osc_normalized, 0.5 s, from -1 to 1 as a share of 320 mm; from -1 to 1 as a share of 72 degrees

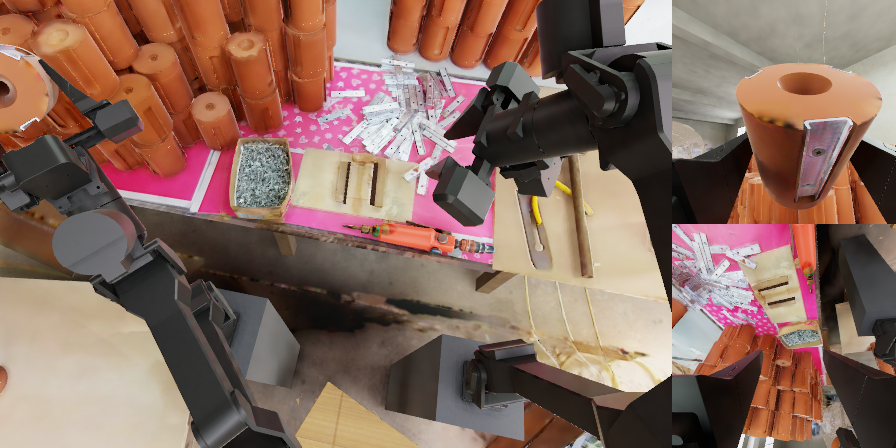R 236 -74 285, 28 51 -81, -95 28 -15, 56. L 145 390 391, 54 59 60, 74 -67 0, 74. Camera -68 4 678, 42 8 -91, 20 -98 0

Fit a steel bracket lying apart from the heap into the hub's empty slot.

[0.000, 0.000, 0.000, 0.000, 0.000, 0.000, -0.30, 0.053, 0.168, -0.025, -0.071, 0.054, 0.074, 0.21]
